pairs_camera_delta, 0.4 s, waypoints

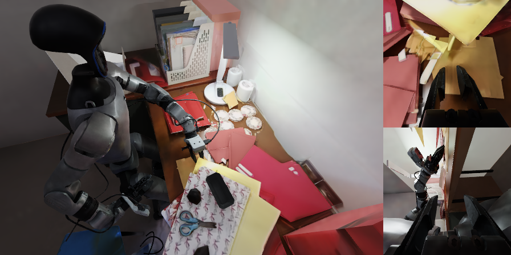R -162 205 647, 67 -54 51, -9 62 78, 47. L 32 142 687, 29 95 13, -93 32 -19, 18. Camera 647, 0 -60 -80

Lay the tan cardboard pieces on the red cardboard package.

R: position x=+0 y=+0 z=+0 grip=-1 | L: position x=-35 y=+2 z=+12 rotation rx=+0.9 ry=-1.9 rz=+1.1 grip=-1
